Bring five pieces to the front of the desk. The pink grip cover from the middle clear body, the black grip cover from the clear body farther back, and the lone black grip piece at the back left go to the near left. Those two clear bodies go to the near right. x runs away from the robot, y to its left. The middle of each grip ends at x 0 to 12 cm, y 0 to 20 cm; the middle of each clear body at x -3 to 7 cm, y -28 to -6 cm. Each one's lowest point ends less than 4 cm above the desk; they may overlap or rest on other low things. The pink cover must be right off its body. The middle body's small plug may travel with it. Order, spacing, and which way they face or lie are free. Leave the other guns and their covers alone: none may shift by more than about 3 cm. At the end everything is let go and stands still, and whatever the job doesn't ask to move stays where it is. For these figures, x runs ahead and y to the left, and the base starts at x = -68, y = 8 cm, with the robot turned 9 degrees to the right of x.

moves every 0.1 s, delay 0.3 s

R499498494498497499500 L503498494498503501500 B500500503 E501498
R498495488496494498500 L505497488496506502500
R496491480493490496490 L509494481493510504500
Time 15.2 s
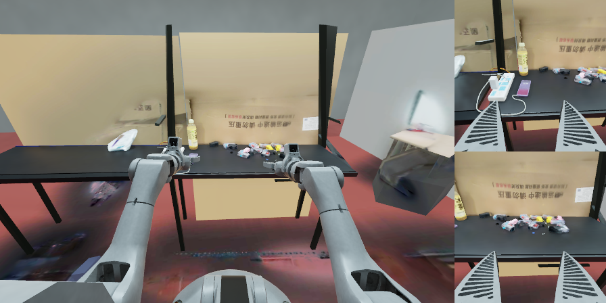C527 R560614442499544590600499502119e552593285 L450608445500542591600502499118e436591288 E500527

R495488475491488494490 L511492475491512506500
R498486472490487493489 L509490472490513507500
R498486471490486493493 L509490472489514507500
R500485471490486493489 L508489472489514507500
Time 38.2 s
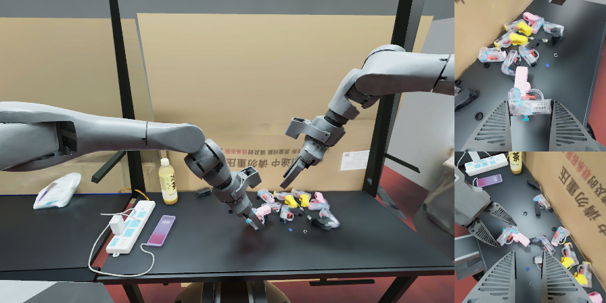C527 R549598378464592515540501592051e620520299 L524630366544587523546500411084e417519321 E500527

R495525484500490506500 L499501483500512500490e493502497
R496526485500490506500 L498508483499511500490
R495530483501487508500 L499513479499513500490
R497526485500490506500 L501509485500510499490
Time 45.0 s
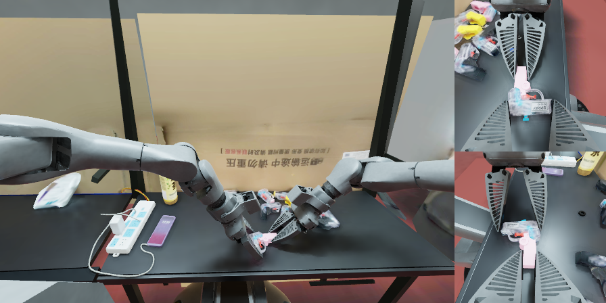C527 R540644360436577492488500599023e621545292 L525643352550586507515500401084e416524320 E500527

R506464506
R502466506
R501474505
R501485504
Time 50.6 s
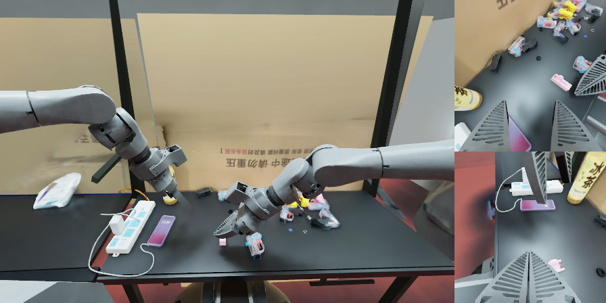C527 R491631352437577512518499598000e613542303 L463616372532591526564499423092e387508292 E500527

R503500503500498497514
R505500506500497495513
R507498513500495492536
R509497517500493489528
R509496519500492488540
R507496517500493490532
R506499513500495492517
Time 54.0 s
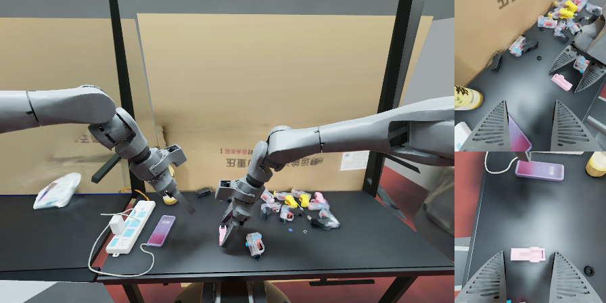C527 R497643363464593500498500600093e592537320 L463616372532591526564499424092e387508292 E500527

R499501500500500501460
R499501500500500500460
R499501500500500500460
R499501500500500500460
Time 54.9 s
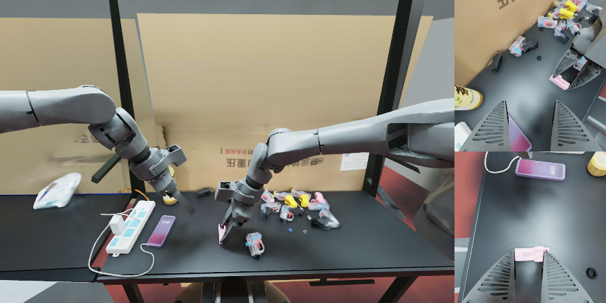C527 R496644363463593499498500600053e592537320 L463616372532591526564499424092e387508292 E500527

R499469502
R499476502e502494500
R498486501e501500500
R500496499
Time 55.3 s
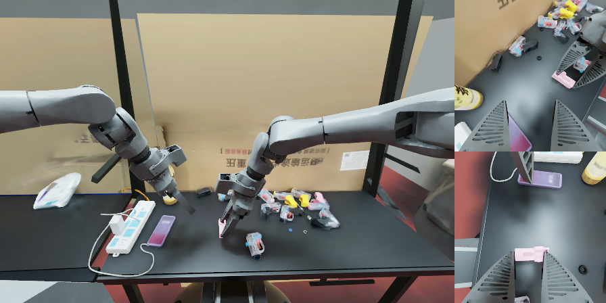C527 R497633363463593499498500600053e593533320 L463616372532591526564499424092e387508292 E500527

R500498499
R499498500
R498498500
R498497500
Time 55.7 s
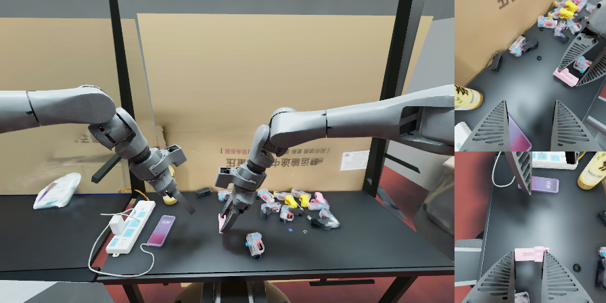C527 R496630363463593499498500600053e593532320 L463616372532591526564499424092e387508292 E500527

hold
hold
hold
hold
R492500493 L491499505500499500500
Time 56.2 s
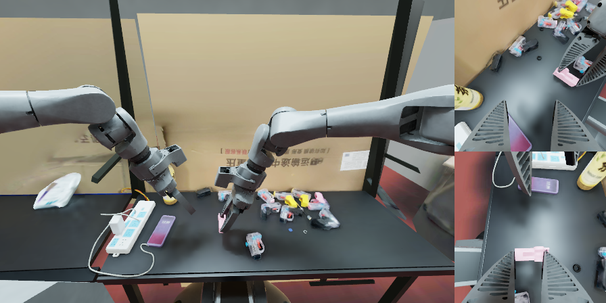C527 R496630363463593500498500600053e593532320 L463616372532591526564499424092e387508292 E500527

R485500487 L481498510500497500500
R478501479 L475498513500496501500
R474502475 L474498514500497501500
R476503477 L477498512500497501500
R477508477 L488499506
R478512478 L496501501
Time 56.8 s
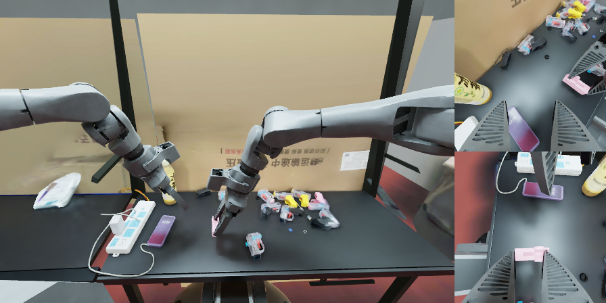C527 R489629358463593500498499600053e590533321 L456615376530591527567500426092e386508291 E500527

R482512480 L499501500
R490515489
R497517495
R500517499 Le502493501
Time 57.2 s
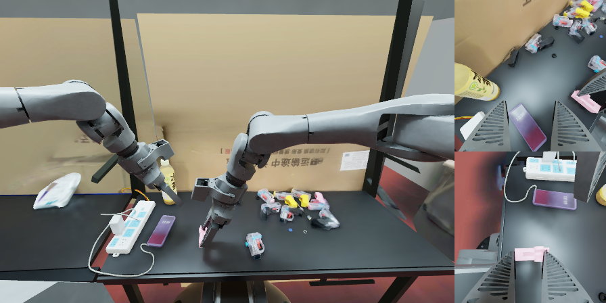C527 R480632350463593500498499600053e584537323 L452614378529592528569500428092e386507290 E500527

R500515500 Le502492501
R499512500 L504491507
R500510500
R500510501 L500503498
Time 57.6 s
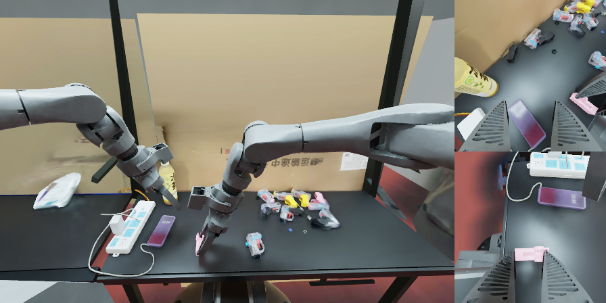C527 R479637347463593499498500600053e583541322 L451616377528592527569500428092e386507291 E500527

R500510501 L500502499
R500509500
R500509501
R500507501
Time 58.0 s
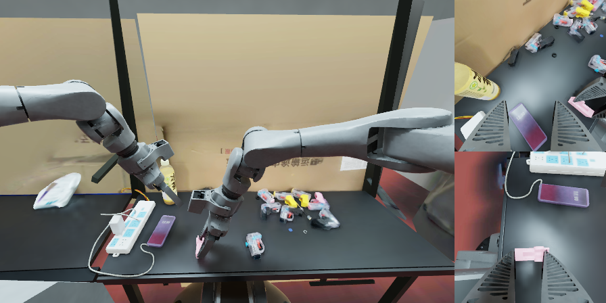C527 R478640347463593499498500600053e582542322 L451614378529592528569500428092e387506290 E500527

R500505500500499500540
R501503501500499500540
R501502500500500500538
R500502501500500500512e501505498
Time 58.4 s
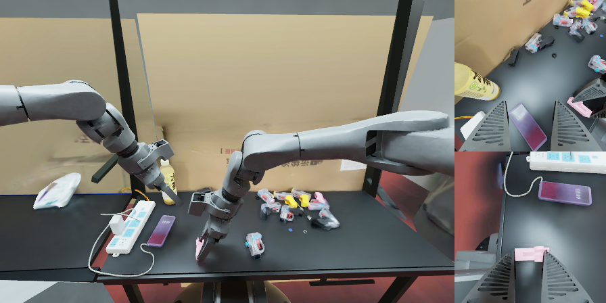C527 R478642347463593499498500600055e582544322 L451614378529592528569500428092e387505291 E500527

R501502501
hold
hold
hold
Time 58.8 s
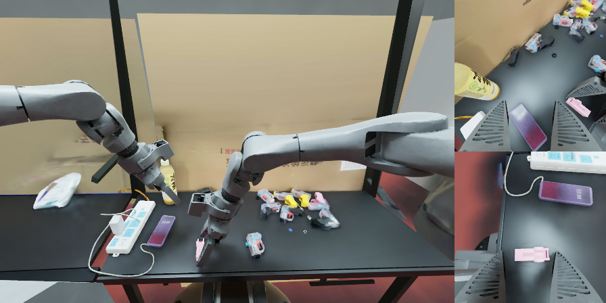C527 R478643347463593499497500600095e582544322 L451614378529592528569500428092e387505291 E500527

hold
hold
hold
hold
R500489500
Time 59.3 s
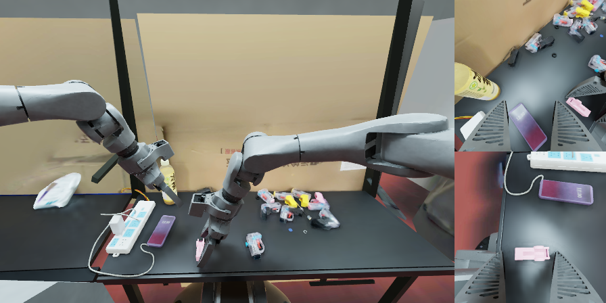C527 R479643347463593499497500600095e582544321 L451614378529592528569500428092e387505291 E500527

R501479500
R505468506500501501500
R510462514500502502500
R514475524501504503490
R517490531501505503490
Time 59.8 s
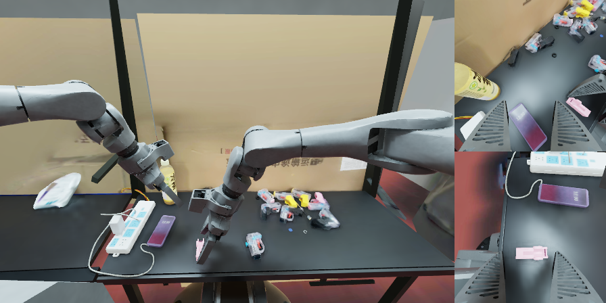C527 R479638348463593499497500600095e583542322 L451614378529592528569500428092e387505291 E500527

R516497532501505504500
R517500532501505503493
R518501531500505503493
R517501531500505504500
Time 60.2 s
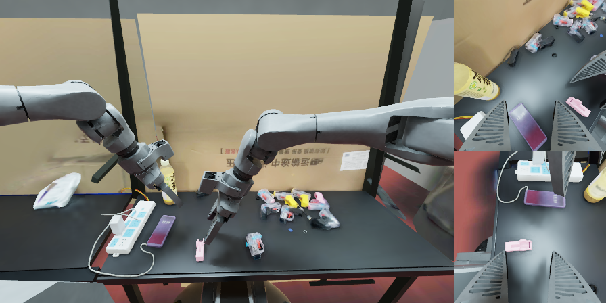C527 R485629358459591502503499600085e589538321 L451614378529592528569500428092e387505291 E500527

R517501532501505504493
R518503530500505503493
R517503529500505503500e505510495
R517503530500505503493e504511495
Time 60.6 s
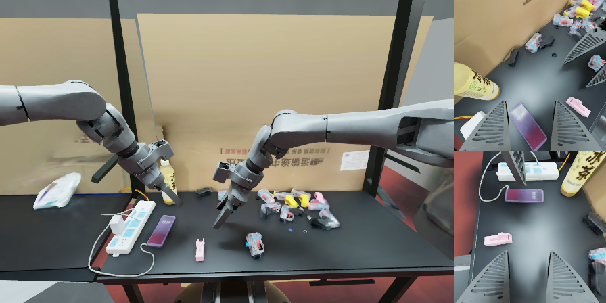C527 R492629371455589506510499599075e593538319 L451614378529592528569500428092e387505291 E500527

R516503529500505504493
R515501530501504504500
R515499531501504504493
R514499531501505504493
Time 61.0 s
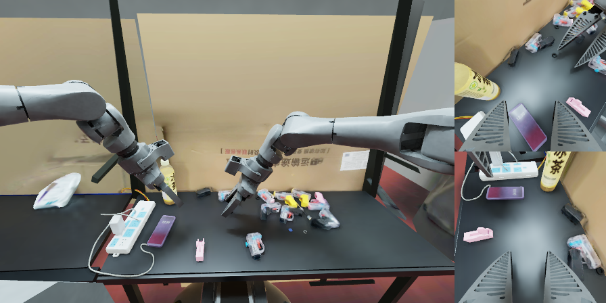C527 R499630383452587509518499598064e595541317 L451614378529592528569500428092e387505291 E500527

R511500527501504504500
R507500518500502503500
R505499515500502502494
R504499514501502502494
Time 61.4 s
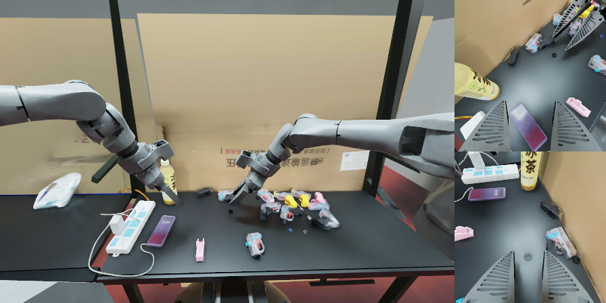C527 R507630397448585514525500597055e595543317 L451614378529592528569500428092e387505291 E500527

R503499512
R502499510501501501500
R501499509
R501499507500500502500
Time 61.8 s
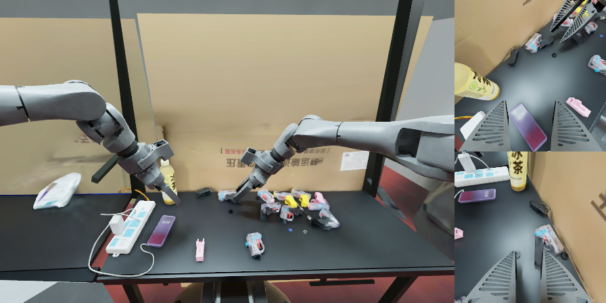C527 R510630402447584515528500596048e594544317 L451614378529592528569500428092e387505291 E500527

R500499506
R500499506501501501500
R499499506
R500499505
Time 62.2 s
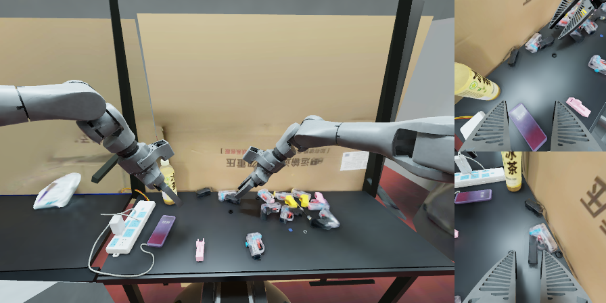C527 R512630405446583516529500596048e593544317 L451614378529592528569500428092e387505291 E500527

R499499503
R497499501
R497499500
R497499500
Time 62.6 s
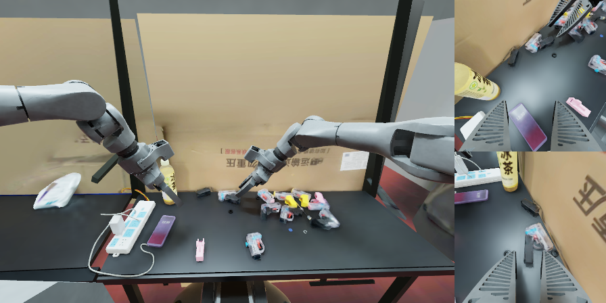C527 R513630407446583517531500595048e592545317 L451614378529592528569500428092e387505291 E500527

R497499500
R498499500
hold
hold
hold
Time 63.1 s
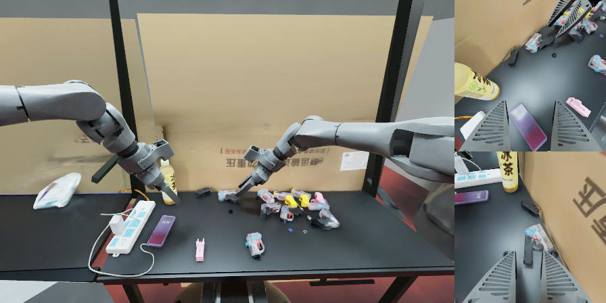C527 R512630407446582517530500595048e592545317 L451614378529592528569500428092e387505291 E500527

R499509499500503500500
R499518499500506500500
R500524498499507500495
R500525498499506500495
R498522498499503500500
R496519499
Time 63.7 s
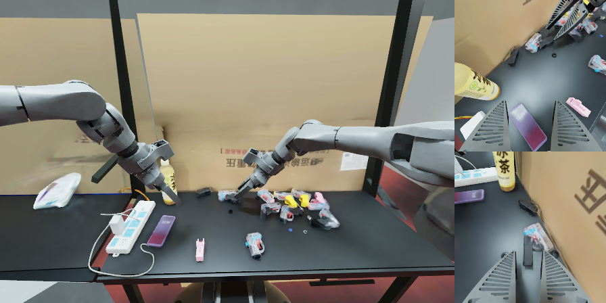C527 R511634408447582521534499594047e592547317 L451614378529592528569500428092e387505291 E500527

R497511501
R499506499
R501503500500500500460
R502502500500501500460
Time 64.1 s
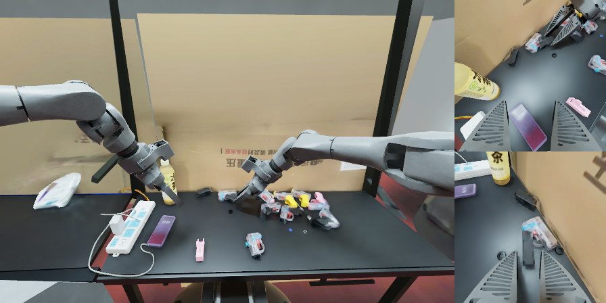C527 R510642408447582522538500593043e591551316 L451614378529592528569500428092e387505291 E500527

R502502500500501500479
R502502500499500500479
R502502500499500500479
R501493500
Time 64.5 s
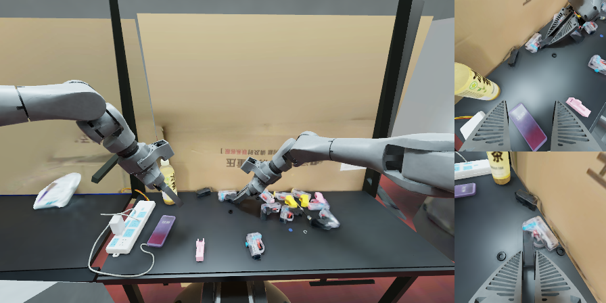C527 R510642408447582522538499593022e590551316 L451614378529592528569500428092e387505291 E500527

R502484499
R504473500
R506466500
R505470501
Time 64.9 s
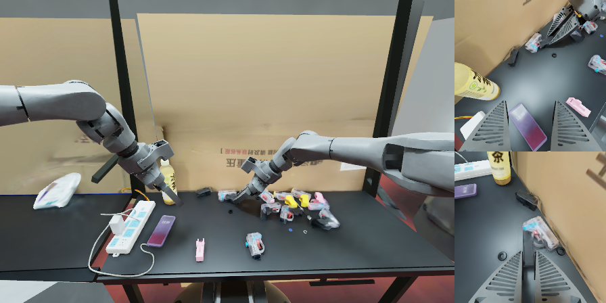C527 R510641407447582521538500593022e591551316 L451614378529592528569500428092e387505291 E500527

R504476500
R502486500
R500493501e501502499
R500497500e500504499
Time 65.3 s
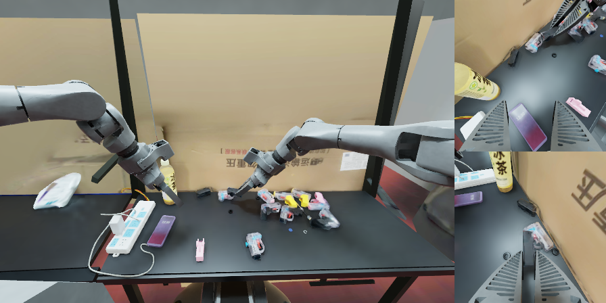C527 R512631407448582521538500593022e594546316 L451614378529592528569500428092e387505291 E500527

R501502497
hold
hold
hold
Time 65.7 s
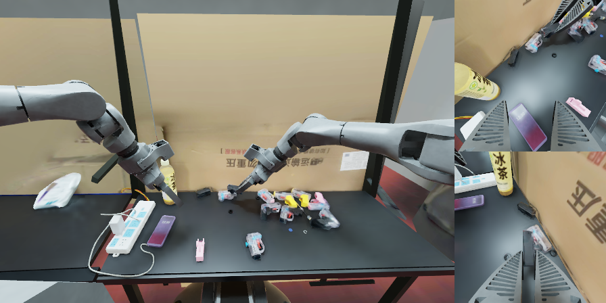C527 R512628407447582522538500593022e595545316 L451614378529592528569500428092e387505291 E500527

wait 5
R495501491
R489501481500498500490
R485501472500496500490
R484501469500496500490
R484501470499497500490
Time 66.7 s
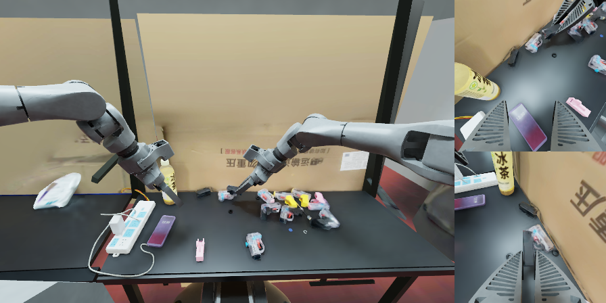C527 R511628404447582521537500593022e596545315 L451614378529592528569500428092e387505291 E500527

R484501470499497500490
R483501468500496501490
R482501467500496501490
R490501480
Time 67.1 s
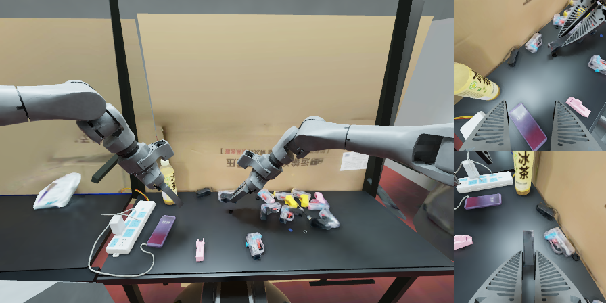C527 R504628391447583518532500595022e600546313 L451614378529592528569500428092e387505291 E500527

R489501480499497500490
R485501473500497500490
R482501467500496500490e501510495
R489501478e500509496
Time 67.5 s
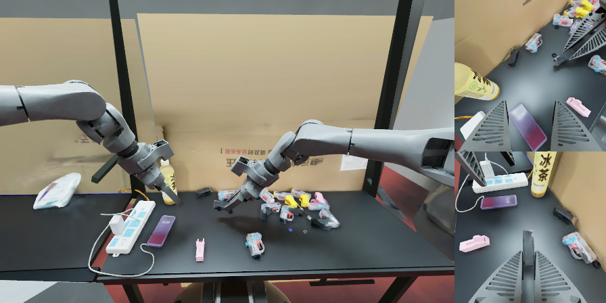C527 R499629382445582516528500596022e602547311 L451614378529592528569500428092e387505291 E500527

R491509478499498500490
R487510475500497500490
R486509472499497500490
R492515483
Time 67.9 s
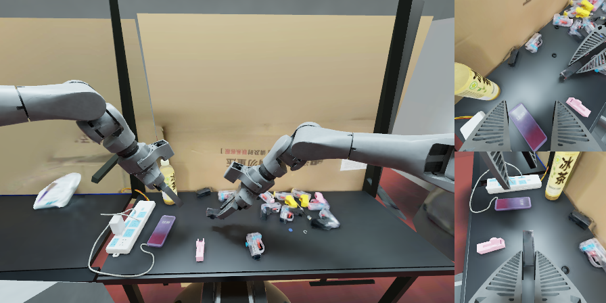C527 R493629371445582514523499597022e602550310 L451614378529592528569500428092e387505291 E500527

R497519493
R498519497
R498515498
R498512498
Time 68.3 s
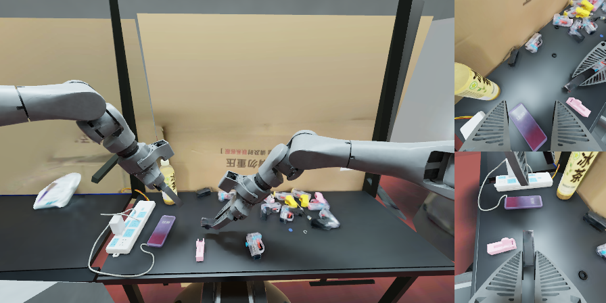C527 R489633365445582512521500598022e602552309 L451614378529592528569500428092e387505291 E500527

R499510499
R499509499
R499509499
R499509499
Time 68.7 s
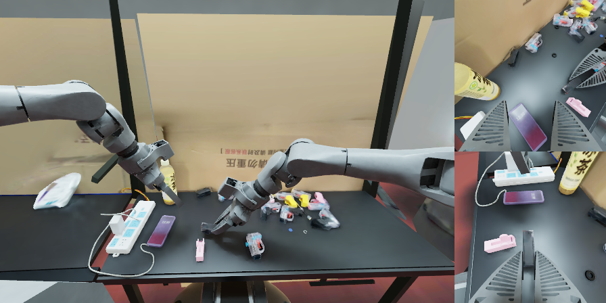C527 R489638364445582512521500598022e602554308 L451614378529592528569500428092e387505291 E500527

R499509499
R499507498
R499505498500499500519
R499503499500499500519
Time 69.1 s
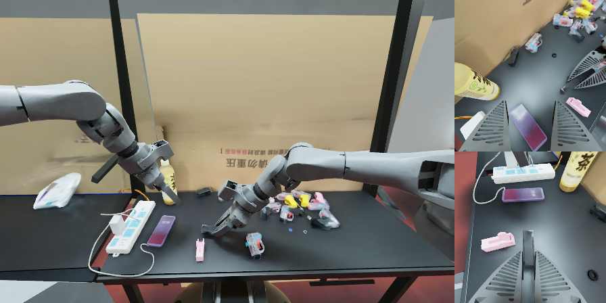C527 R489641364445582512521500598022e601555307 L451614378529592528569500428092e387505291 E500527

R499502498500500501517
R499501499
R499502499
R499501499
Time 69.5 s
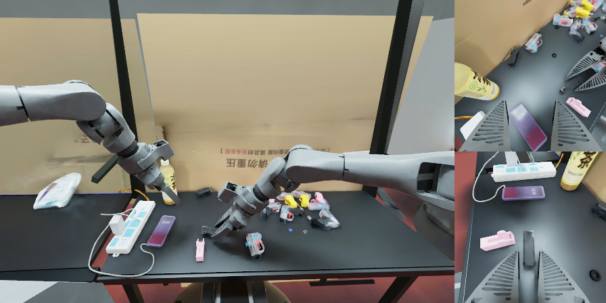C527 R489642364445582512520500598038e601556307 L451614378529592528569500428092e387505291 E500527

hold
hold
hold
hold
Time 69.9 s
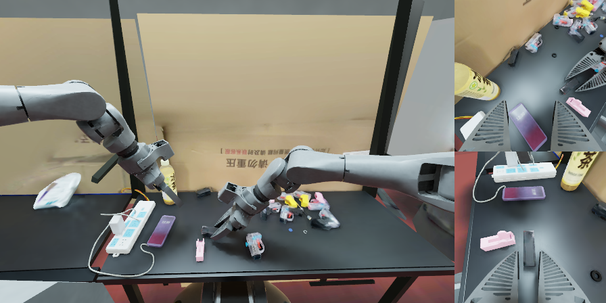C527 R489642364444582512520500598039e602556307 L451614378529592528569500428092e387505291 E500527

hold
R501490499
R502480499
R506468509500504499505
R508461517501508499505
R508474525501513499511
R508490530500517499510
R508500529500518500514
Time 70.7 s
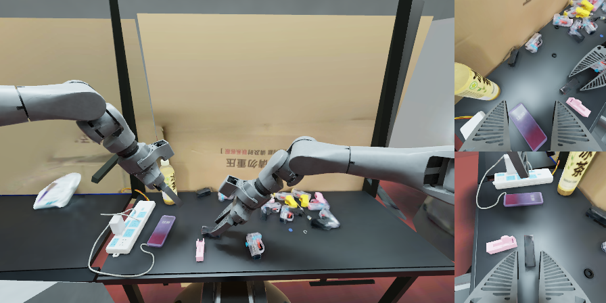C527 R490634365444582513524501597042e602553308 L451614378529592528569500428092e387505291 E500527

R507502528500518500510e488517500
R507503527499518499513e484517501
R506505525499518499510
R506503527499518500513
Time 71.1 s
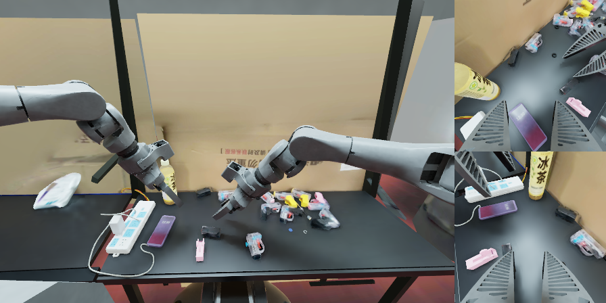C527 R493628378449582528547499588058e600554309 L451614378529592528569500428092e387505291 E500527

R505502527499518500510
R504500529500518500513
R502499529500518501510
R502499530500518501513
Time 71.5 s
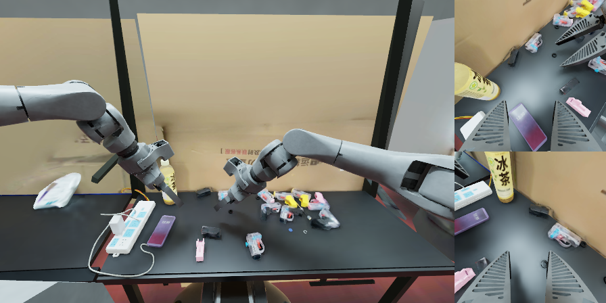C527 R496630389460583539569499572074e593560310 L451614378529592528569500428092e387505291 E500527

R502499529500518501510
R499498518500511501505
R499498515500509501510
R501497518500511501509
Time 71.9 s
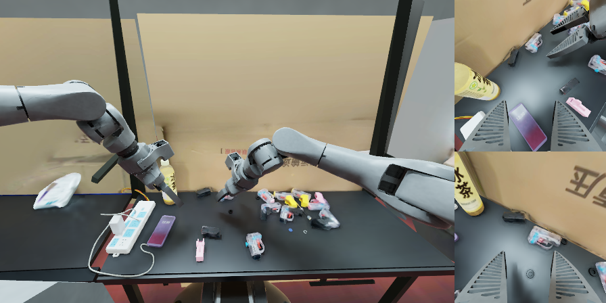C527 R499630403474583550588499548093e585564312 L451614378529592528569500428092e387505291 E500527

R500497518501510501505
R499497512501507501500
R500497510500506501508
R500497510500505501508e495493506
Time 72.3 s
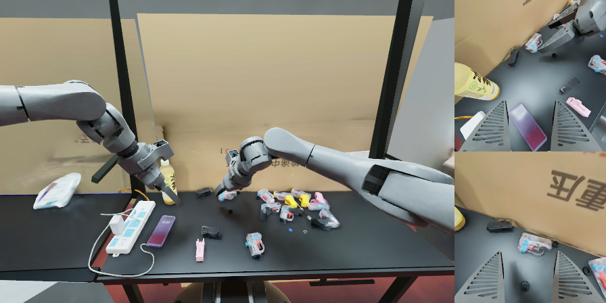C527 R500631408480583553593499537101e579565313 L451614378529592528569500428092e387505291 E500527

R499496510500505501500e497491506
R500494511501504500500
R500496509501504500500
R500498507500504500500
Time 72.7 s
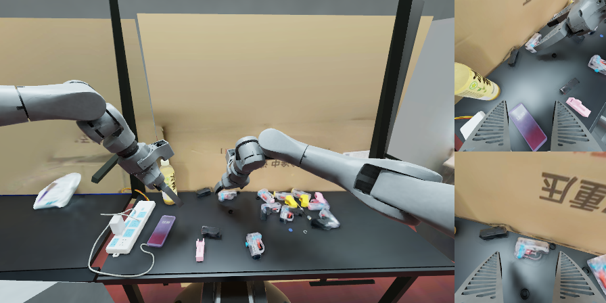C527 R501631412484583554596500529108e576564314 L451614378529592528569500428092e387505291 E500527

R500499507500504500500
R499498505e501491505
R499497503e504492504
R500492506
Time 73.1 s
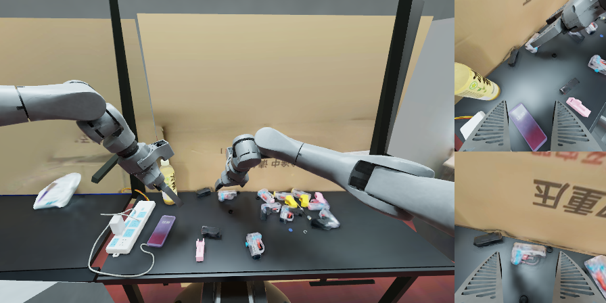C527 R501631415487583555597499523108e574563315 L451614378529592528569500428092e387505291 E500527

R498495503
R498495503
R498495503
R499496502
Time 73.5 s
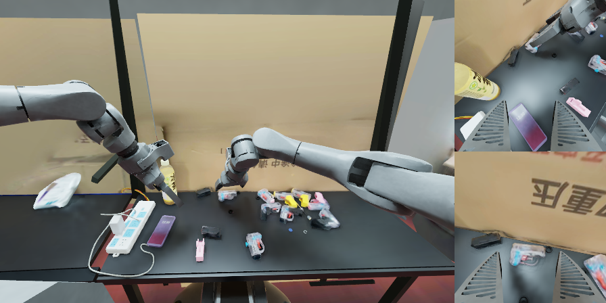C527 R502631415488583555598499522108e574561316 L451614378529592528569500428092e387505291 E500527

hold
hold
hold
hold
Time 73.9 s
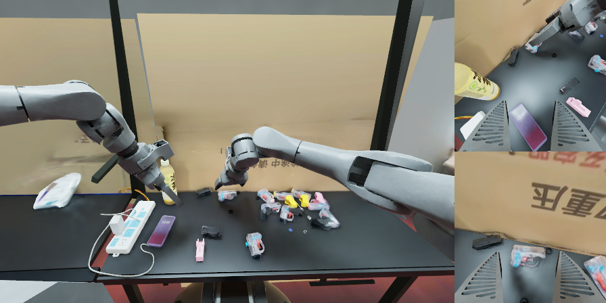C527 R501630416488582555598499522108e574561316 L451614378529592528569500428092e387505291 E500527

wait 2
R499510503
R498520507500499500500
R498529506
R498530506499499500500
R498526504
R499523503
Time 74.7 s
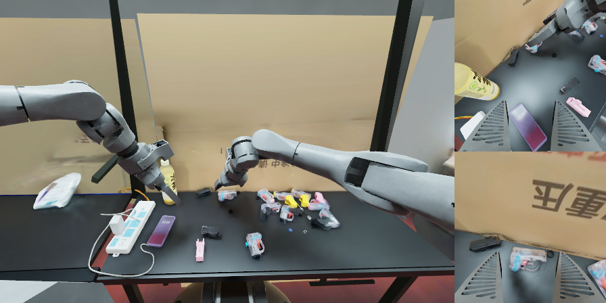C527 R501634418487582556597500523108e572562316 L451614378529592528569500428092e387505291 E500527

R499515501
R500509499
R500505499500500500460
R501505498500500500460
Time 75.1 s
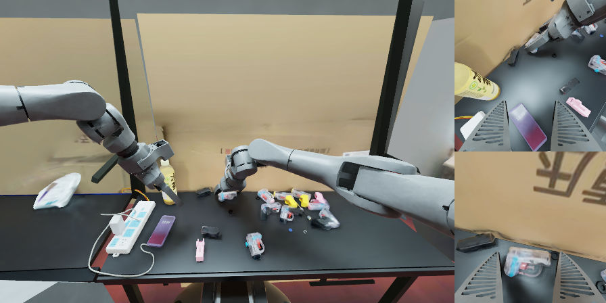C527 R500642420486582555597500524108e569563316 L451614378529592528569500428092e387505291 E500527

R501504498500500500460
R501504498500500499460
R501504498500500499460
R501504498499500500460
